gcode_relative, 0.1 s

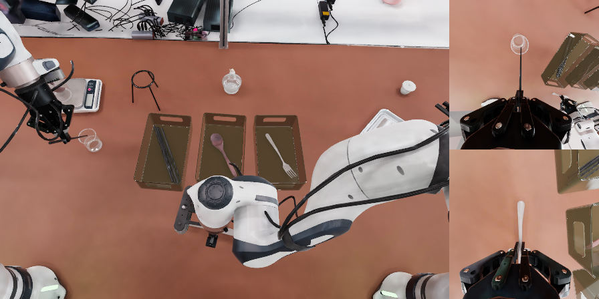R 181 15 50, 0 1 -100, 98 -21 0, 10. L 400 449 205, -43 -27 -86, 31 -94 14, 6. Camera -5 5 961, 45 -1 -89, 1 -100 2

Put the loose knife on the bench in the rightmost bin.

T1 G91 G1 X-0.1 Y-0.1 Z-0.4 A0.0 B0.0 C0.0 S0.1
T2 G91 G1 X0.0 Y0.0 Z0.0 A0.0 B0.0 C0.0 S0.5
